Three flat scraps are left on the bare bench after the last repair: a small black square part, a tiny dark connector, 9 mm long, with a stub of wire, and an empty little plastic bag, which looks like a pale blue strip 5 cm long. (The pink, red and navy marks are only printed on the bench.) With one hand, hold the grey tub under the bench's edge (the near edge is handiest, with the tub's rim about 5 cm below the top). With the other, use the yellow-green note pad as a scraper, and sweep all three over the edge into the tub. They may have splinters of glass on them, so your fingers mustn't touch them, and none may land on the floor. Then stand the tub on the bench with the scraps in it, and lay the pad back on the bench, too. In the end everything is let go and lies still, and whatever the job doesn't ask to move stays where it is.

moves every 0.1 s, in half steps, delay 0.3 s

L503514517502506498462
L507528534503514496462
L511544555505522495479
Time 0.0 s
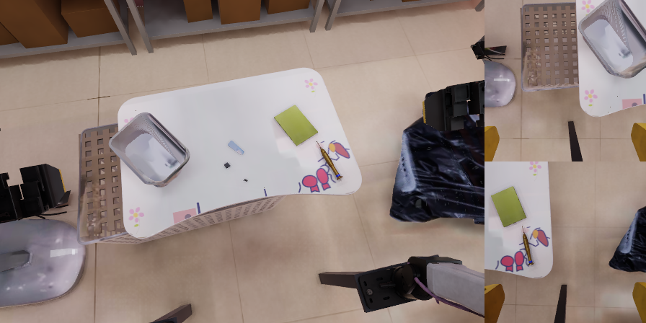C569 R589603316490588547598501520094 L416606280493589545598498520094

L517550570509530493500
L523552581511536492500
L520530562511528494500
L520528566513530494500
L523532569515532492500
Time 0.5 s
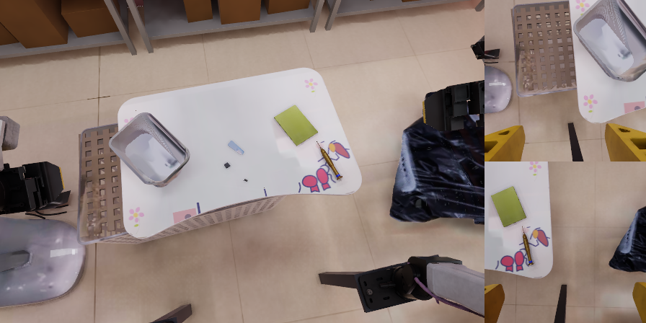C569 R589603316490588547598501520094 L417615287499589545599495511057

L526546577514536490500
L523538560510530491500
L524534563511532492500
L525532567515534492500
L530544576514538490500
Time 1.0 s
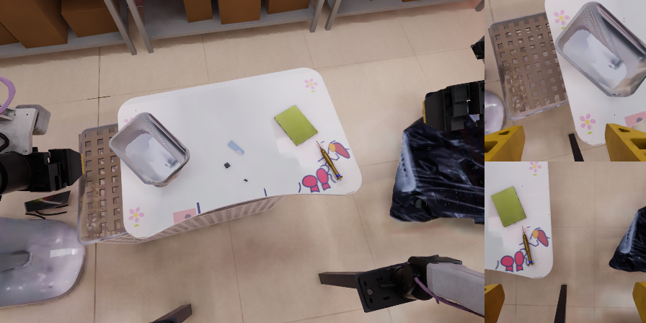C569 R589603316490588547598501520094 L419624299510588547599491495057

L527538559511530492500
L527538557511532492500
L526534561513534492500
L528544574514538490500
L524532561511530492500
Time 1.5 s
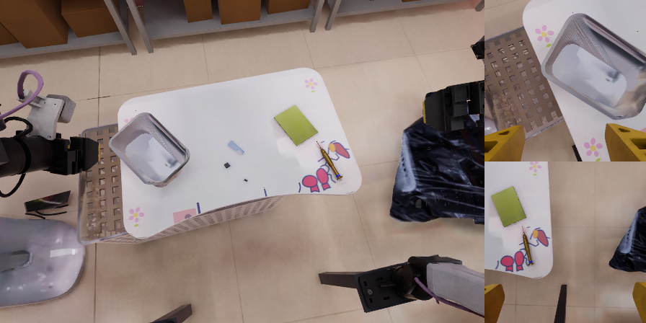C569 R589603316490588547598501520094 L421632309520585549597489480057

L526522563516530490500
L527514569520532491500
L529524582520538489500
L526522563514532490500
L527524555512530490500
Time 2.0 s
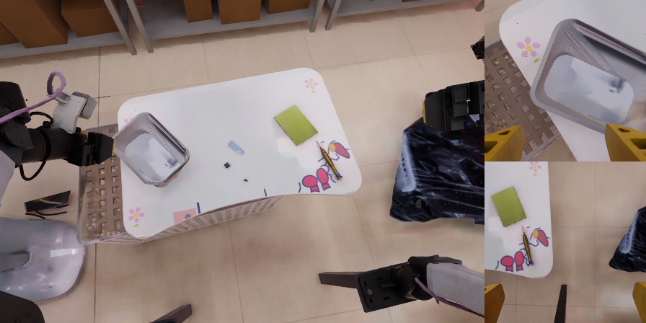C569 R589603316490588547598501520094 L423643320531583547592485464057

L526516549514530490500
L528514553514530490500
L527518547512528490500
L526514537510524489500
L524504524508518491500
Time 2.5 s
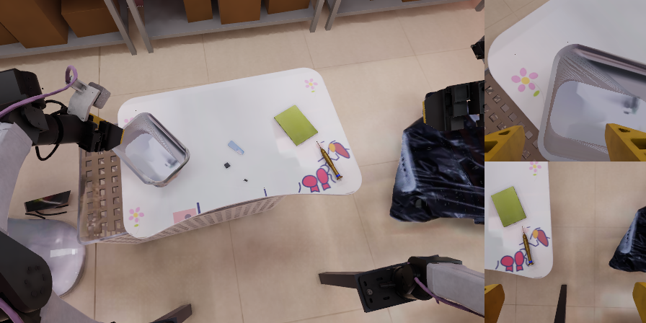C569 R589603316490588547598501520094 L425651331541579545585485450057

L523500520508516491500
L521500518506516491500
L521504520506514491500
L521508518504514490500
L522508514502514490500
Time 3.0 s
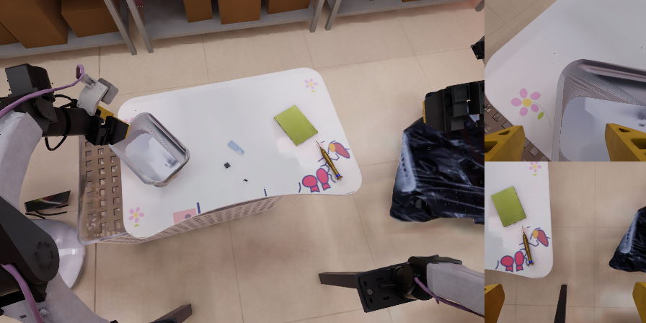C569 R589603316490588547598501520094 L426654336545577544580486442057

L522506516502514490500
L521502509502512490500
L522500504500510490500
L520498499500510490500
L520496499500508490500
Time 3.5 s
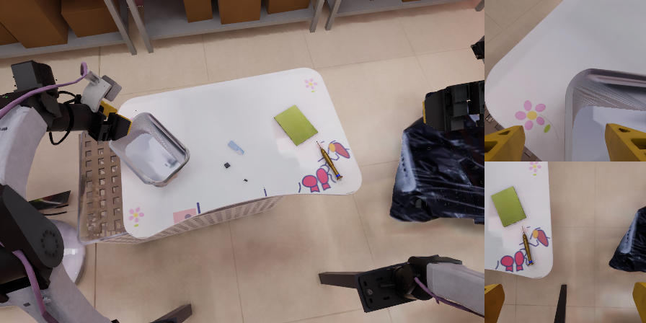C569 R589603316490588547598501520094 L427656340548576544578486439057

L518496499500508490500
L519498497499506492500
L516498499499506492500
L512500498499504494500
L506500499
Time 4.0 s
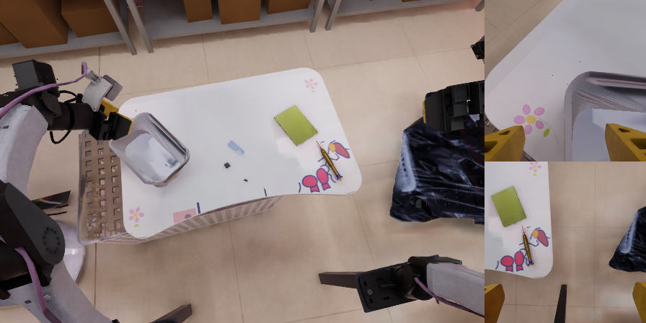C569 R589603316490588547598501520094 L428656340550575543576485437057

hold
hold
hold
hold
hold
